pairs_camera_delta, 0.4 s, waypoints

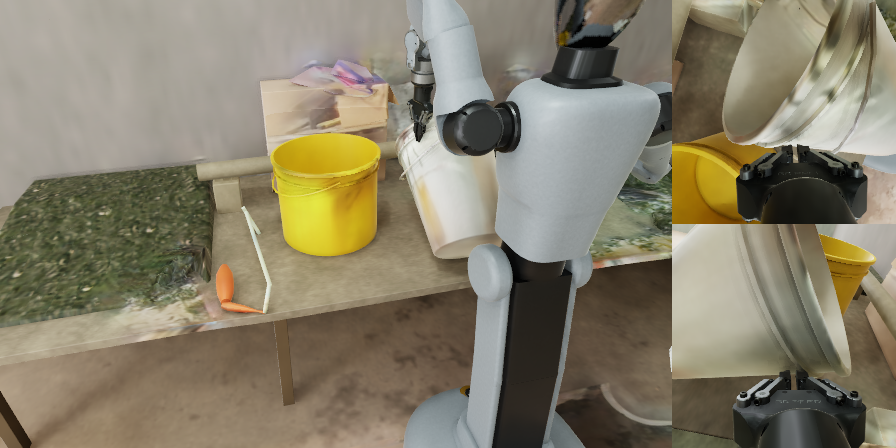R 492 -217 1525, -80 57 18, -31 -65 69, 8. L 252 -259 1342, 4 79 62, 56 49 -67, 8. Camera 809, -1 -86 -51

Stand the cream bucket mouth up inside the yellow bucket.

R: position x=-11 y=-26 z=-33 rotation rx=-7.2 ry=-5.1 rz=-7.5 grip=+1 | L: position x=+7 y=-4 z=-24 rotation rx=+3.3 ry=+1.7 rz=-1.3 grip=+1
